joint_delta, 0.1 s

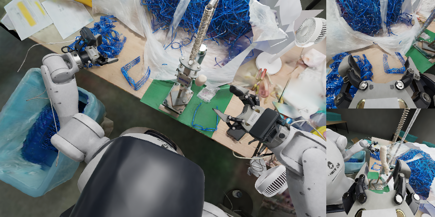R joints -117 28 132 -116 11 -45 -9, 327 -52 456, 3 100 2, 97 -4 23, 70. L joints 109 -73 -146 -119 18 -49 -66, 352 451 190, 90 -34 -28, -36 -93 1, 126. Camera 134 13 921, 16 11 -98, 57 -82 0

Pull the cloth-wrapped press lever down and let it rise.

R491513506500499513490499
